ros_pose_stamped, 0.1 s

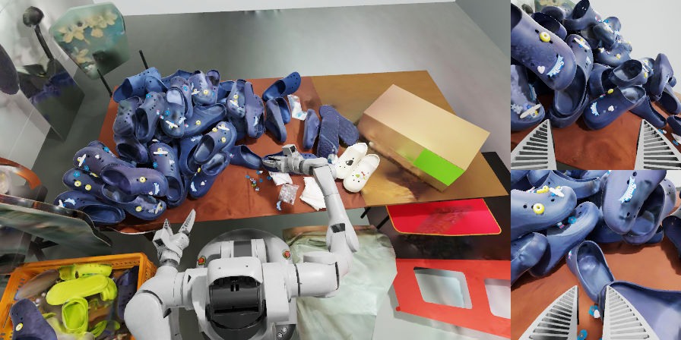R 674 -158 135, 57 60 -56, 59 -78 -23, 37. L 354 254 206, 93 -1 -36, 12 -93 34, 119. Camera -146 -40 1298, 55 -4 -84, -7 -100 -1
right_pose: {position: {x: 0.6736, y: -0.1577, z: 0.1349}, orientation: {x: -0.854, y: -0.229, z: -0.399, w: 0.243}}
right_gripper: {position: 0.0370}
left_pose: {position: {x: 0.3543, y: 0.2537, z: 0.2056}, orientation: {x: 0.812, y: 0.148, z: 0.554, w: 0.110}}
left_gripper: {position: 0.1186}

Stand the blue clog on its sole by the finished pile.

right_pose: {position: {x: 0.6833, y: -0.1586, z: 0.1285}, orientation: {x: -0.854, y: -0.236, z: -0.394, w: 0.245}}
right_gripper: {position: 0.0382}
left_gripper: {position: 0.1185}
